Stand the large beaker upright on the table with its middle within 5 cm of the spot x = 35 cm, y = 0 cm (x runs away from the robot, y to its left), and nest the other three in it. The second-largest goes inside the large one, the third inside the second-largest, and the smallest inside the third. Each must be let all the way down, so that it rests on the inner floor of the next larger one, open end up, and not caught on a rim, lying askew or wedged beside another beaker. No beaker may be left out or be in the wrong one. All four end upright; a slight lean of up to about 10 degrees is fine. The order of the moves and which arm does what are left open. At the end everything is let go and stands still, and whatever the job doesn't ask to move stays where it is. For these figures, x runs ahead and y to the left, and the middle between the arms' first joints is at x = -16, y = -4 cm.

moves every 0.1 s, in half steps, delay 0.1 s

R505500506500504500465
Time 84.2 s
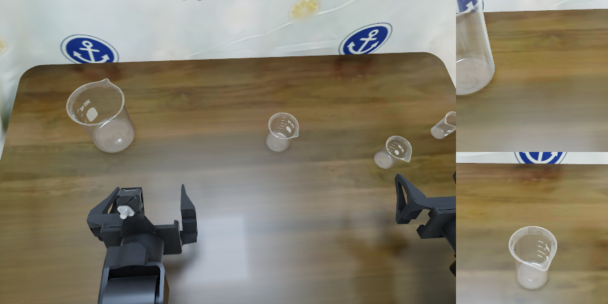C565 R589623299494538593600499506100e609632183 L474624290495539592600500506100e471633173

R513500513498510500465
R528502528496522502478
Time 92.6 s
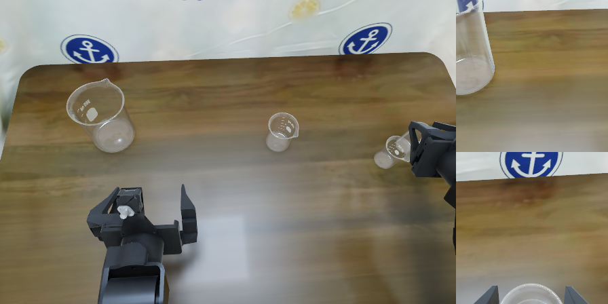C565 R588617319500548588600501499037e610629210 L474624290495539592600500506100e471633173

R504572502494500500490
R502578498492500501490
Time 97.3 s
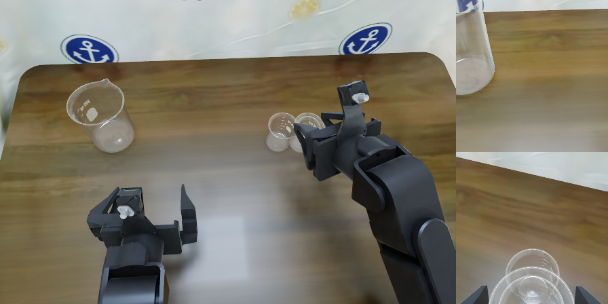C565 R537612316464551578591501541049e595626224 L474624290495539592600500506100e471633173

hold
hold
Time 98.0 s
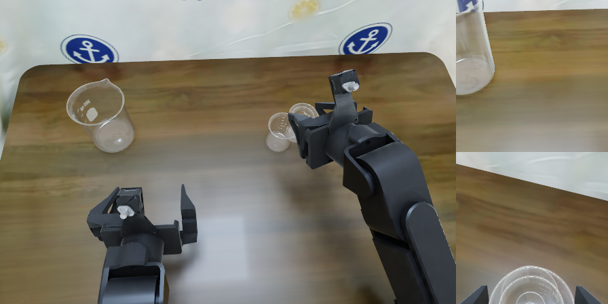C565 R535612323465550579591500541049e593624229 L474624290495539592600500506100e471633173

R493546538e508486525
R507562519e522496506
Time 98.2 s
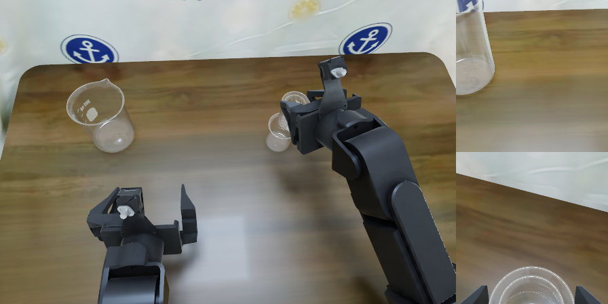C565 R532614328464549579591501541049e592622232 L474624290495539592600500506100e471633173

R519570512
R523566508
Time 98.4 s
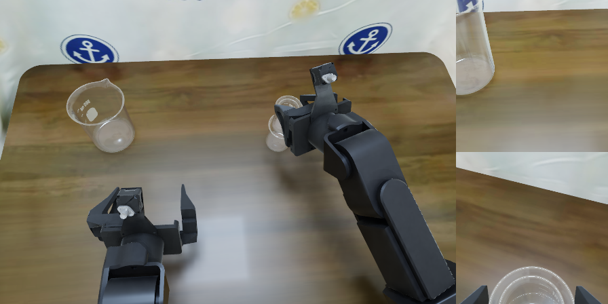C565 R532619330463549579591501541049e593622233 L474624290495539592600500506100e471633173

R516568503
R508560497
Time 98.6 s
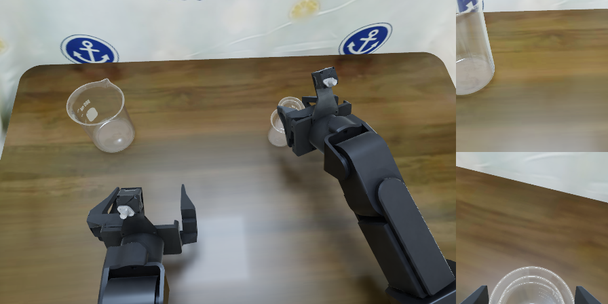C565 R533623331464549580591501541049e594622232 L474624290495539592600500506100e471633173

R508546497
R506522498
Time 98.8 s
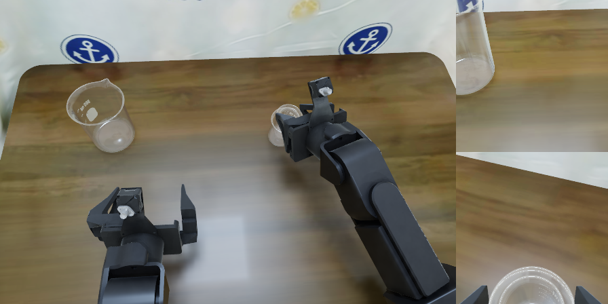C565 R534628331464550579591501541049e594622231 L474624290495539592600500506100e471633173

R506510498
R506508498500500500540
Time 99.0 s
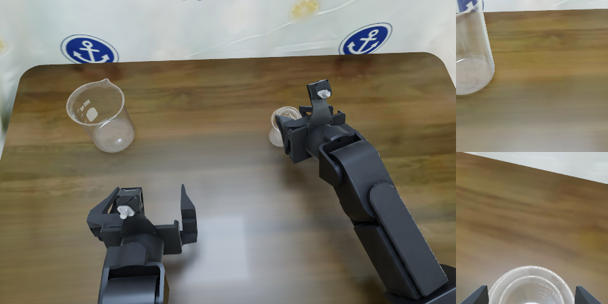C565 R534629331464550579591501541049e594623231 L474624290495539592600500506100e471633173

R506508498500500500540
R506510496498500498534e514496503
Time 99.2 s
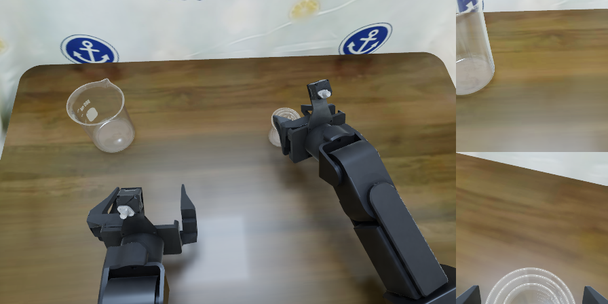C565 R534629331464549579591501541068e595623231 L474624290495539592600500506100e471633173

R506510496498500498513e514496505
R506502495494500496500
